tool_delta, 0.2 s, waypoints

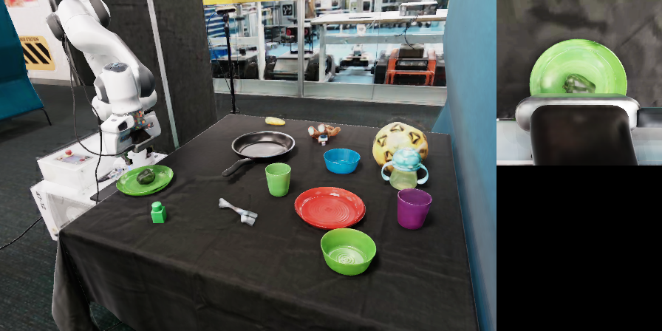R -385 443 958, 0 100 0, -47 0 -88, 80. Camera 554, -4 47 88, 100 7 0

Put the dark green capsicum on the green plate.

R497498481500500502501
